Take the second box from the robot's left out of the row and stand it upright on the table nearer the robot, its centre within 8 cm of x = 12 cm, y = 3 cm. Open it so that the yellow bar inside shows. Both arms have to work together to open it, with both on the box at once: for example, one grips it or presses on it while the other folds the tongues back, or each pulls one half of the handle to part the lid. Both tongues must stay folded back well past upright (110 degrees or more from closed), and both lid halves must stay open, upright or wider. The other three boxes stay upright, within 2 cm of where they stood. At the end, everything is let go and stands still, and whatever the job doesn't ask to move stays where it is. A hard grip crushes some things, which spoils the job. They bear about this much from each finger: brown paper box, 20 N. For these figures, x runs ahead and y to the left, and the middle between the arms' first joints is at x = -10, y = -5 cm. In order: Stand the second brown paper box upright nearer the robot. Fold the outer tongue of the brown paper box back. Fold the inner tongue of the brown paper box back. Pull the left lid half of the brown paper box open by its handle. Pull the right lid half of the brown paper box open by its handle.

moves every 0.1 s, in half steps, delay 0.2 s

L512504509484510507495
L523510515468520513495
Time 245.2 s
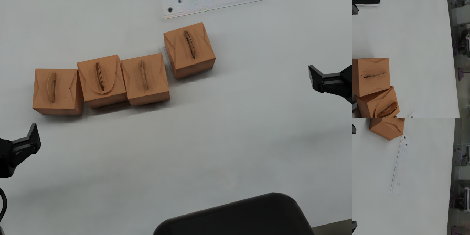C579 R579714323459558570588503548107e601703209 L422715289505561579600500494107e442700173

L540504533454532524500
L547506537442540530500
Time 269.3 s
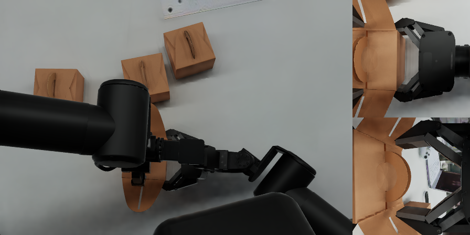C579 R488753271405531505505500600093e601705216 L485741272500600500496500400083e425639269

L500508500500500500479
L500506498498500500479
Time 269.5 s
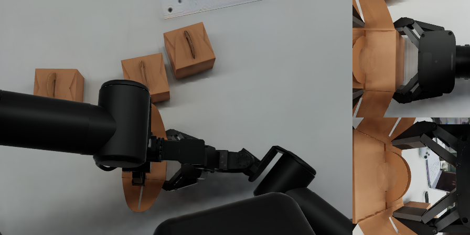C579 R488753271405531505505500600093e601705216 L486742272500600501496501400083e425639269

L500502498500500500485
hold
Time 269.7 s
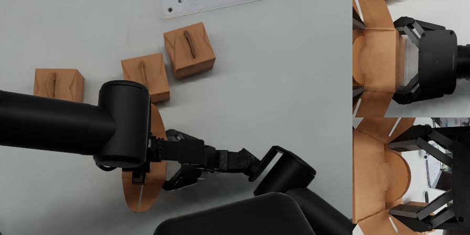C579 R488753271405531505505500600093e601705216 L485743271500600500496500400072e425640269

hold
hold
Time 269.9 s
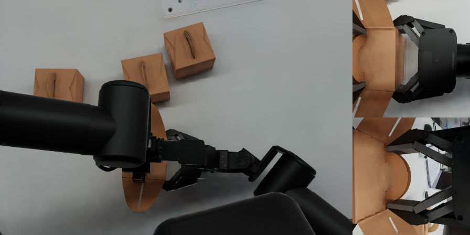C579 R488753271405531505505500600093e601705216 L486743271500600500496500400067e425640269

L500502502500500500506
L498490502
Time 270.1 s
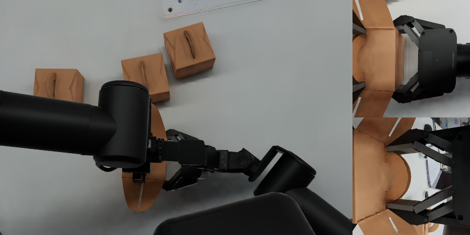C579 R488754271405531505505500600093e601705216 L486743271500600500496500400067e425640269

L496480501
L485464503
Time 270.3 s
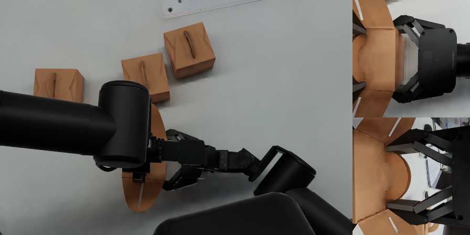C579 R488753271405531505505500600093e601705216 L486743271500600500496500400067e425640269

L475454503
L460456505
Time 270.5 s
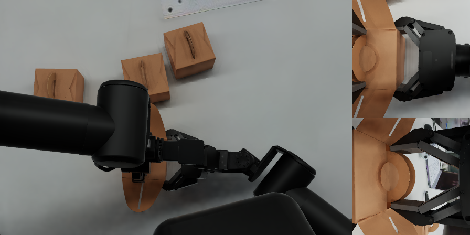C579 R488753271405531505505500600093e601705216 L485741271501600500496500400067e424638268

L450464505
L441478505
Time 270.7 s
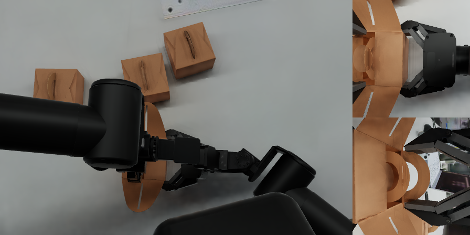C579 R488753271405531505505500600093e601705216 L483736271501600500496500400066e421634266

L435488506
L436504504
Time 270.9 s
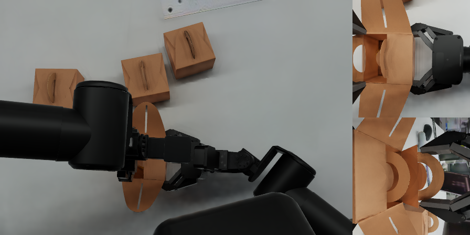C579 R488753271405531505505500600093e601705216 L478733271502600499496499400066e417631262

L439514505
L469510503502500500518
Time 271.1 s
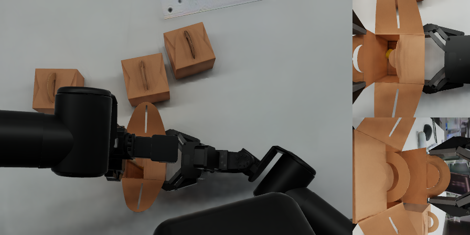C579 R488753271405531505505500600093e601705216 L472732272501600499496499400067e413628258

L489498502500500500518
L527484500500500500513
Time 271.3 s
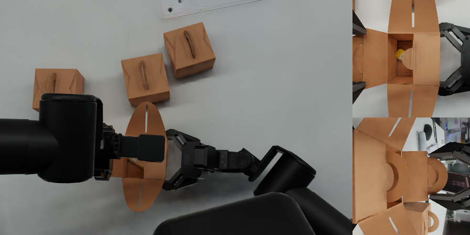C579 R488753271405531505505500600093e601705216 L467734272500600500496500400068e410627255

L556474498
L547480500
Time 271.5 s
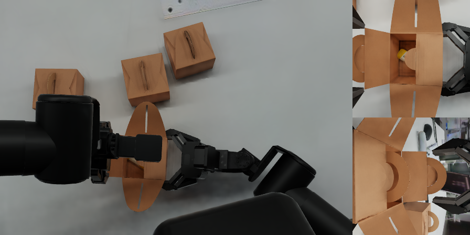C579 R488753271405531505505500600093e601705216 L467733272500600500496500400082e410627255

L547504502e531530534
L553522500
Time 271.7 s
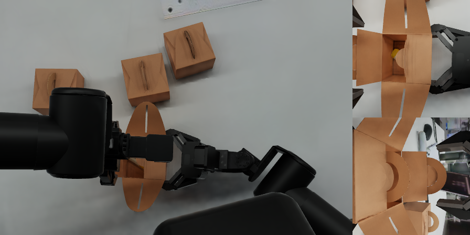C579 R488753271405531505505500600093e601705216 L472731272500600500496500400083e413628258

L548520494
L533524497
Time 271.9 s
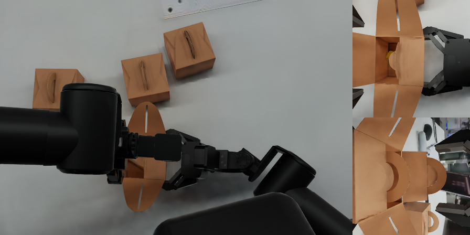C579 R488753271405531505505500600093e601705216 L476732272500600501497501400083e416630261

L525528497
L524530495
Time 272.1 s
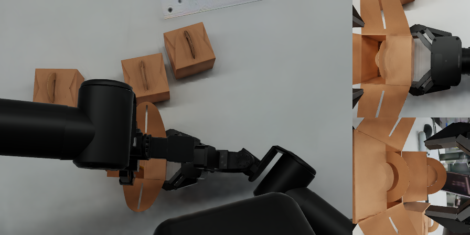C579 R488753271405531505505500600093e601705216 L481734272500600501496501400083e420634265

L515522495
L511518496e520502513
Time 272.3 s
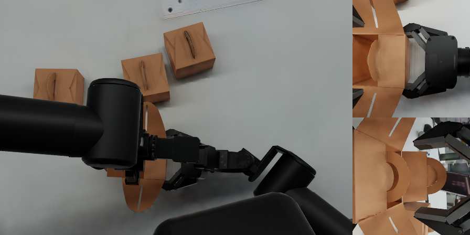C579 R488753271405531505505500600093e601705216 L483737272500600501496501400083e422636266

L509516498e518498512
L504514501
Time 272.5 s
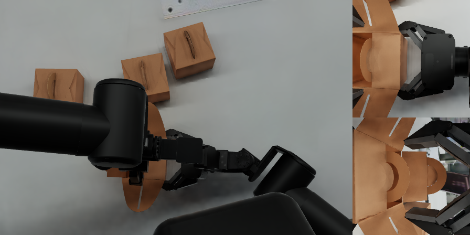C579 R488753271405531505505500600093e601705216 L485739272501600500496500400083e424638268

L504512501
L505512497
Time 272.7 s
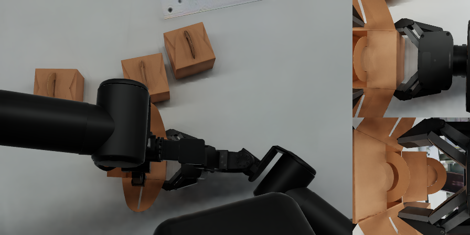C579 R488753271405531505505500600093e601705216 L486740272501600500496500400083e425638269

L504512499
L506512499
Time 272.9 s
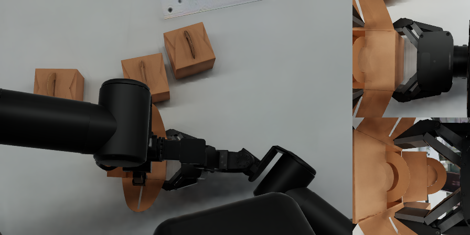C579 R488753271405531505505500600093e601705216 L486741272500600500496500400083e426639269

L504510499
L502506498500500500479
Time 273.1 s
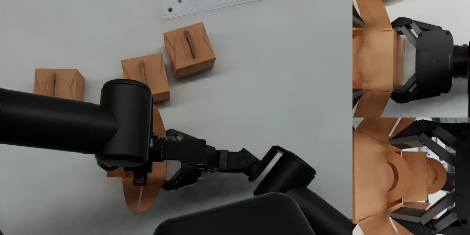C579 R488753271405531505505500600093e601705216 L486743272500600500496500400083e426639269

L500502498500500500479
L502502498500500500484
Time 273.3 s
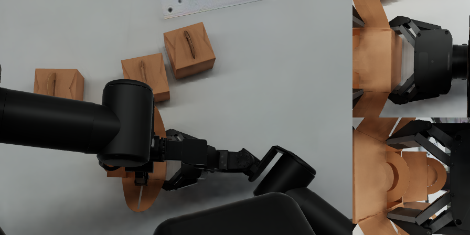C579 R488753271405531505505500600093e601705216 L487743272500600500496500400081e427640270

L502500500500500500495
L502500500500500500495
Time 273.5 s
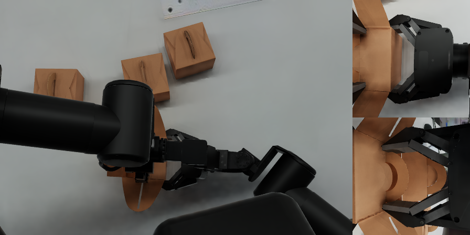C579 R488753271405531505505500600093e601705216 L487744271500600500496500400068e427640270

L502500500500500500495
L502500500500500500505
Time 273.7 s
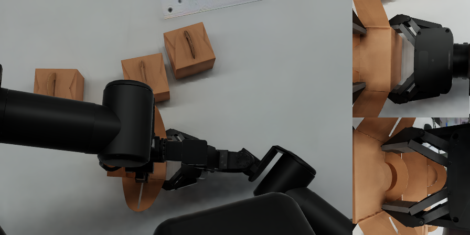C579 R488753271405531505505500600093e601705216 L487744271500600500496500400068e427640270

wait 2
L504488501
L506476501
L516462502
L524454501
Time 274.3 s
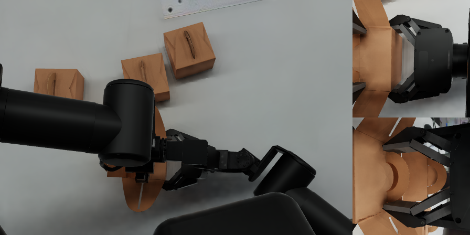C579 R488753271405531505505500600093e601705216 L487743271500600500497500400068e427640270

L541458501
L551464501
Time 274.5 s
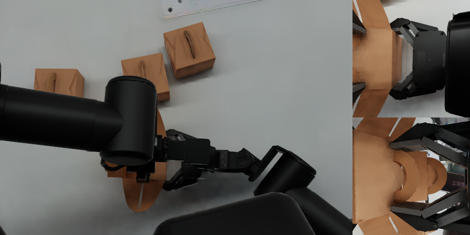C579 R488753271405531505505500600093e601705216 L488739271499600499497499400068e428638270

L553478502
L544490504e545486520
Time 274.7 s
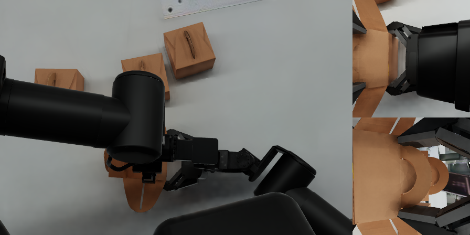C579 R488754271405531504505500600093e601705216 L492735271500600499497499400068e431636272

L534498504e539488517
L516500504
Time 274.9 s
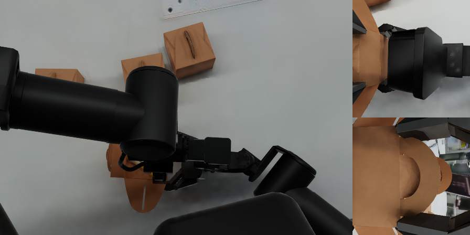C579 R489754271405531505505500600093e601705216 L498732271501600499497499400068e435635274

L509504504
L512506503
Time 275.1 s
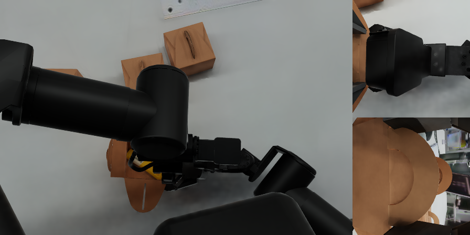C579 R488754271405531505505500600093e601705216 L502732270501600499496499400068e439634276

L512506503
L509506504
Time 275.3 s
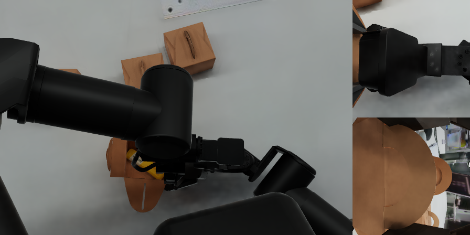C579 R488754271405531505505500600093e601705216 L503733270501600499496499400068e441635276

L507506504
L507506504
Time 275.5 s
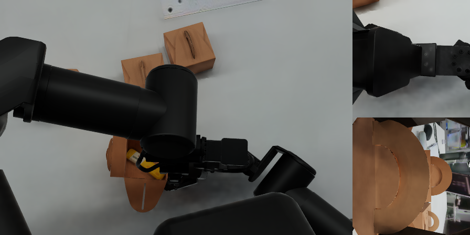C579 R488754271405531505505500600093e601705216 L504733270501600499496499400068e442635277

L507506504
L505504503
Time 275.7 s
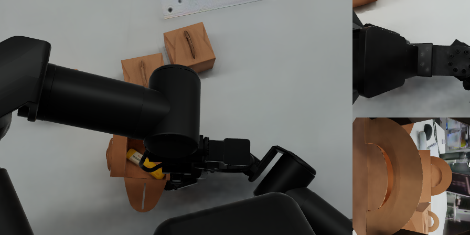C579 R488754271405531505505500600093e601705216 L505733270501600499496499400068e443635277

hold
hold
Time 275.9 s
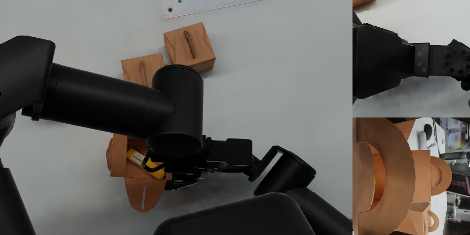C579 R488754271405531505505500600093e601705216 L506734270501600499496499400068e444636278

hold
hold
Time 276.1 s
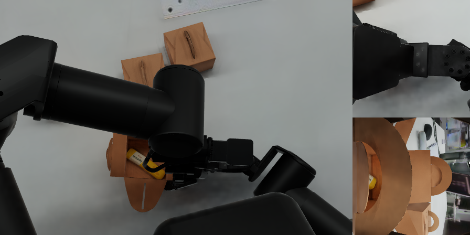C579 R488753271405531505505500600093e601705216 L506734270500600499496499400067e444636278

hold
R500500500498500500514 L498498502502500500523
R502500500498500500514 L498496502502500500523
R514500501500500500511 L490468498498500502517
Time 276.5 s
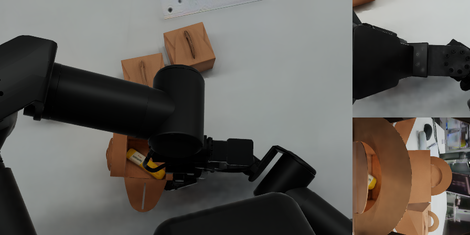C579 R488753271405531505505500600094e601705216 L506734271500600500496500400070e444636278

R528502502 L484440496
R524502501 L489450504
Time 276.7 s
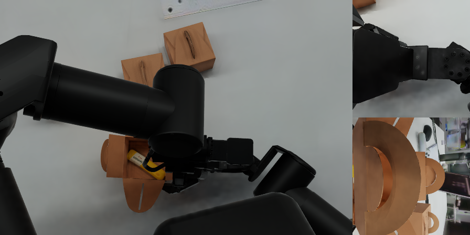C579 R489753271405531504504500600105e601705216 L506733271500600500496500400087e444635278

R528500502 L471460502
R536496502 L451458497
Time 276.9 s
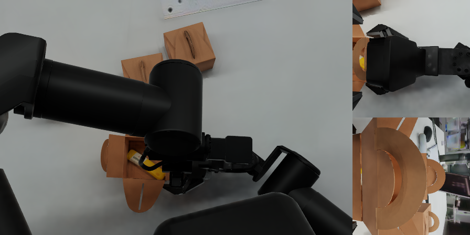C579 R492754271405531504504500600107e603704215 L504726272500600500496500400090e442630277

R540500503 L448456503
R539498501 L444464502
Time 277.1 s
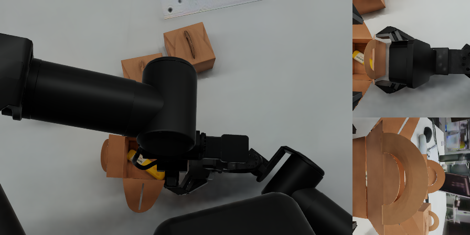C579 R494753270405531504504500600107e605703215 L501724271500600500496500400090e439628275

R541496499 L434472502e434462456
R541496501 L436478500e439460453
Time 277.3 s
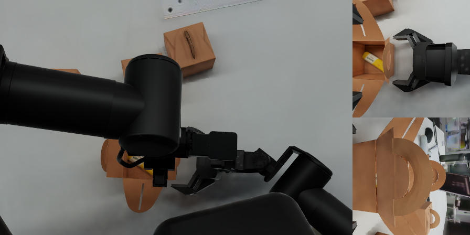C579 R497753270405531504504500600107e607702215 L496720272500600500496500400090e433625272

R539492501 L433482499
R539488501 L429486498
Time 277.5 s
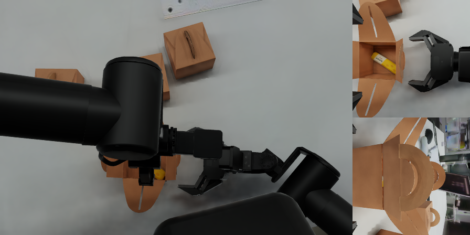C579 R501752270405531504504500600107e610701214 L490717272500600500496500400090e426622268

R536490502 L431488497
R534486502 L431492497
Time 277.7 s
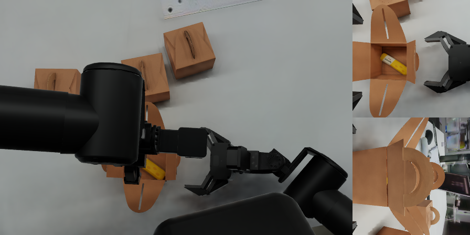C579 R505751270405531504504500600107e613699213 L483715273500600500496500400090e420620263

R534480502 L429494496
R533480501 L431494495
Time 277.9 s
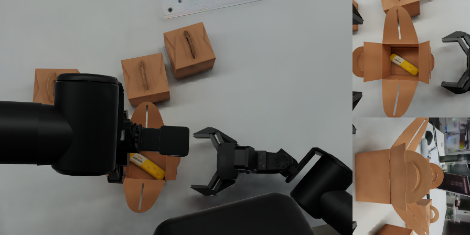C579 R508750270405531504504500600107e615697213 L476714273500600500496500400090e414619257

R527480500 L438496494
R518480500 L446498496
